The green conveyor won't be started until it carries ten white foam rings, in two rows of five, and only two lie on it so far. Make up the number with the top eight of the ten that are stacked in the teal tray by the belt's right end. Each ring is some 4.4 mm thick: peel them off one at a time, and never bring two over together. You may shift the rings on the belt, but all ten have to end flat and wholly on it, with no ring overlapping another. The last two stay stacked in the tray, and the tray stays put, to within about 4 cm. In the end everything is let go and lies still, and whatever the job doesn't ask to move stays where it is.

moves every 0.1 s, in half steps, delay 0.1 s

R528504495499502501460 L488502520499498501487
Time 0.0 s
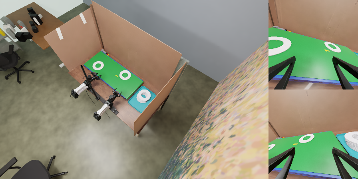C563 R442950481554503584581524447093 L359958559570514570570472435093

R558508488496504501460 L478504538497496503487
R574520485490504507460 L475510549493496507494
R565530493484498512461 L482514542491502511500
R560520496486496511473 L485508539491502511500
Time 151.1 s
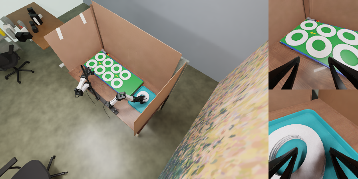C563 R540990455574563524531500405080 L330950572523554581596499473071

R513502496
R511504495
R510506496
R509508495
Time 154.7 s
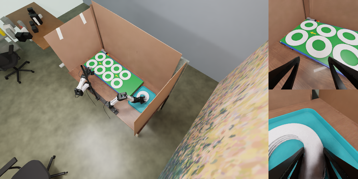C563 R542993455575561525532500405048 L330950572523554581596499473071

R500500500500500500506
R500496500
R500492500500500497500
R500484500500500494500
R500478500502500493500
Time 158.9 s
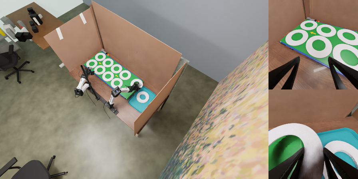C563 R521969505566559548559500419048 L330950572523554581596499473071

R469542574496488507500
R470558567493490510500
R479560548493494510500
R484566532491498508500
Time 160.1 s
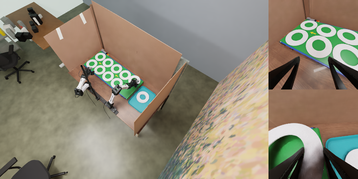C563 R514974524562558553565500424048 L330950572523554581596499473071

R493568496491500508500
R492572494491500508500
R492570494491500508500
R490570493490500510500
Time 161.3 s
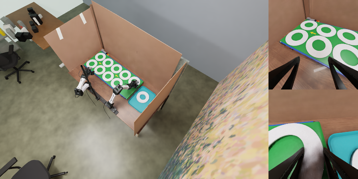C563 R513983524560561551565500424048 L330950572523554581596499473071

hold
hold
R499480499500500500532
R499458499500500500532
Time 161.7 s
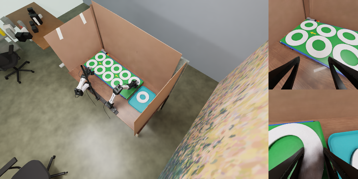C563 R513983524560561551565500424055 L330950572523554581596499473071

R500432500500500500517
R507398507504500496500
R523394484507502490500
R539396463513504485500
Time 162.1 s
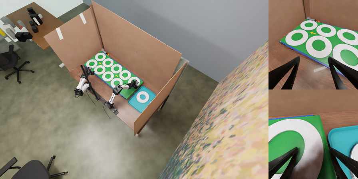C563 R511985521556568547565500424079 L330950572523554581596499473071

R546412442512506486500
R548436420509508489500
R541456416507508493500
R533462421506508494500
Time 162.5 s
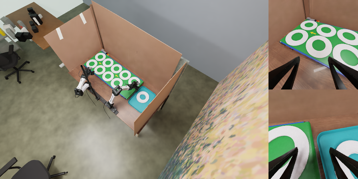C563 R518978512562564545559499420079 L330950572523554581596499473071

R531460426506508494500
R535456427506508492500
R537456426507508490500
R536460424507510490500
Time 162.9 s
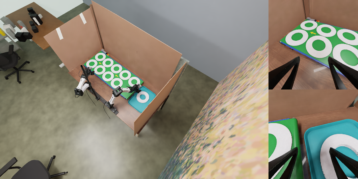C563 R523980499565565539553499415079 L330950572523554581596499473071

R534464423506510492500
R534464426506510492500
R536464424506510492500
R536468424506510492500
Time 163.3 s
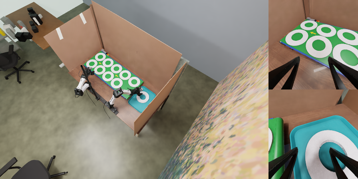C563 R528982486568565534545499411079 L330950572523554581596499473071

R536472424506510492500
R536478424504508493500
R533484424503508494500
R533494424502506496500
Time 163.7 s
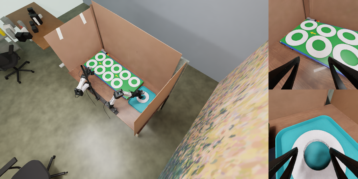C563 R534981473572563528537499407079 L330950572523554581596499473071

R531504426502506496500
R531514426501504499500
R519514451
R518520461
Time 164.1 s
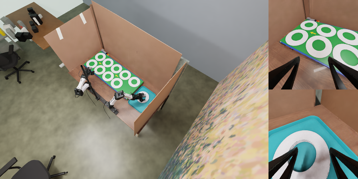C563 R538983460575562523530499405079 L330950572523554581596499473071

R520516469503494497500
R520518469503494497500
R515520478501494499500
R511514492503494497500
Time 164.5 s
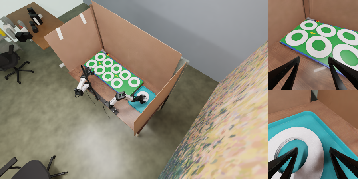C563 R540988454574563522529499404079 L330950572523554581596499473071

R511504500502492496500
R508506500503494497500
R507508499501494499500
R506506497
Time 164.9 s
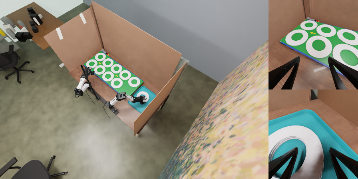C563 R541991454575562523530499405079 L330950572523554581596499473071

R506506497
R506506497
R506506497
R503508497
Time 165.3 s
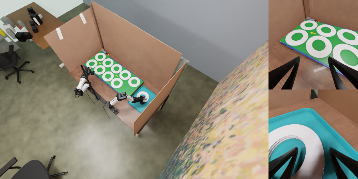C563 R541992454575562523531499405079 L330950572523554581596499473071

R503510497
R503506497
R502504496
hold
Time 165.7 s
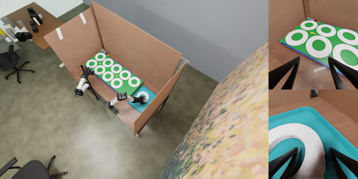C563 R541994454575562524531499405079 L330950572523554581596499473071

R503498497
R502498496
R502498496
R502498496
hold
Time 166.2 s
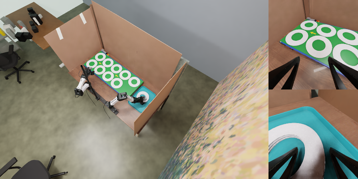C563 R541994454574562525532500405079 L330950572523554581596499473071

hold
hold
hold
hold
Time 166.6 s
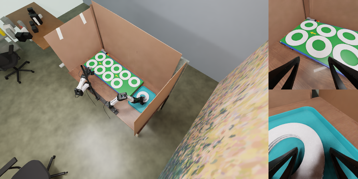C563 R541994454574562526533500406079 L330950572523554581596499473071

hold
R503498500501502499495
R503498500501502499495
R501500499500502500491
R500500500500502500491
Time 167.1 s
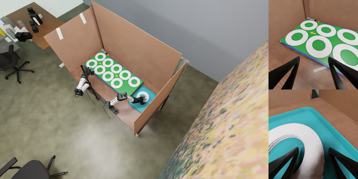C563 R541994454575561526533500406075 L330950572523554581596499473071

R500500500500502500491
R500500500500502500491
R500500500500502500491
R500500500500500500491
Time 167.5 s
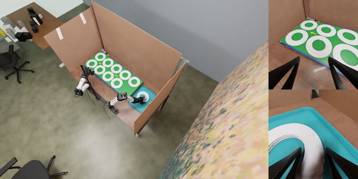C563 R541994454575561526533500406061 L330950572523554581596499473071

R500500500500500500491
R500500500500500500491
R500500500500500500491
R500500500500500500491
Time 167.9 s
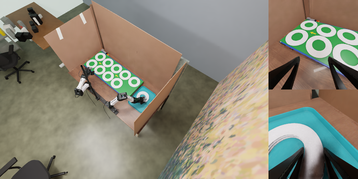C563 R541994454575561526533500405049 L330950572523554581596499473071

R500500500500500500491
R500500500500500500495
R500500500500500500495
R500500500500500500495
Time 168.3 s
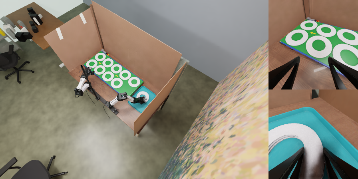C563 R541994454575561526533500405048 L330950572523554581596499473071

R500500500500500500506
R500496500
R500492500500500497500
R500486500500500494500
R500480500502500493500
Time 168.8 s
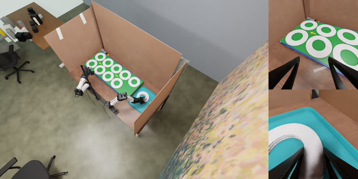C563 R542994454575561526533500405048 L330950572523554581596499473071

R494474500502500493500
R496464501502500493500
R497444500500500497500
R499426501499500501500
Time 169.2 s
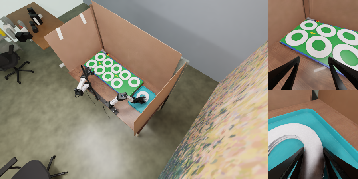C563 R541994454576560526532500405048 L330950572523554581596499473071

R498400507499500499500
R503382514500500494500
R505370520500500489500
R505362523500500483500
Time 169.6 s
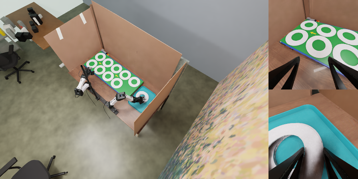C563 R537990454569568525532502405048 L330950572523554581596499473071

R509386521502500482500
R512414516500500483500
R511438509500500489500
R510446507500500489500
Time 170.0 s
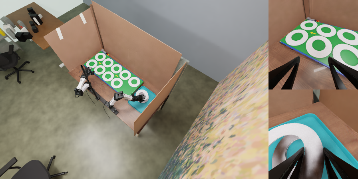C563 R537981455571566525532502405048 L330950572523554581596499473071

R511444509500500489500
R513442507500500489500
R513446507500500489500
R508458506502500490500
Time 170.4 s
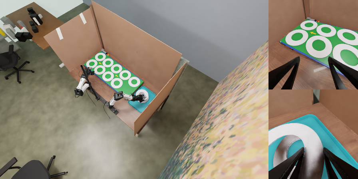C563 R538978456572564525532501405048 L330950572523554581596499473071

R503482503
hold
R500506500
R500506500
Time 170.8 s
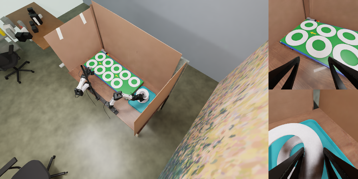C563 R539973456575562525532500405048 L330950572523554581596499473071

R500506500
R500506500
R500506500
R500506500
R499506499
R497506500
R497506500
R499506499
R497506500
R497506500
R499506499
R497506500
R497506500
R473506512499496501500
R449506524499494501500
R426504532499490501500
R423486535500488497500
R426476532502486496500
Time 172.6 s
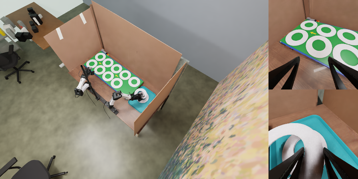C563 R531976460572563528536500407048 L330950572523554581596499473071

R426480532500484497500
R423488535500482497500
R421490537500480497500
R420492538500478497500
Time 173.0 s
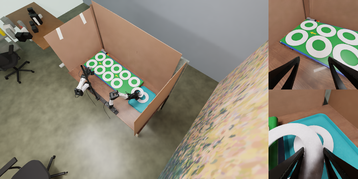C563 R519975465571563532541500409048 L330950572523554581596499473071

R420490541500478497500
R420490541501476499500
R420492541501476499500
R419494539501476499500
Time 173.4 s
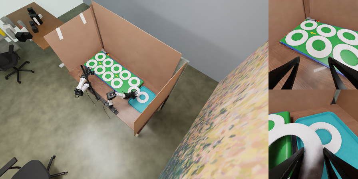C563 R507974471568562539550500413048 L330950572523554581596499473071

R417496541500476500500
R419498539501478499500
R420502538501478499500
R417510535500480500500
